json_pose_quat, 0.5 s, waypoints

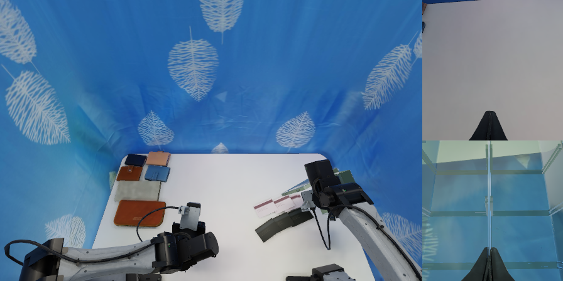R 248 -384 204, 39 -65 -65, 92 23 32, 2. L 189 102 127, 81 -8 -58, -10 -100 -1, 0. Camera -66 20 864, 63 3 -78, 2 -100 -2
{"right": {"position": [0.248, -0.384, 0.204], "rotation": [0.402, 0.608, 0.674, -0.122], "gripper": 0.002}, "left": {"position": [0.189, 0.102, 0.127], "rotation": [0.020, 0.887, -0.045, 0.459], "gripper": 0.000}}

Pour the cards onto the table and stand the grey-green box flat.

{"right": {"position": [0.267, -0.304, 0.191], "rotation": [0.178, 0.619, 0.762, 0.072], "gripper": 0.000}, "left": {"position": [0.190, 0.102, 0.128], "rotation": [0.019, 0.887, -0.044, 0.460]}}
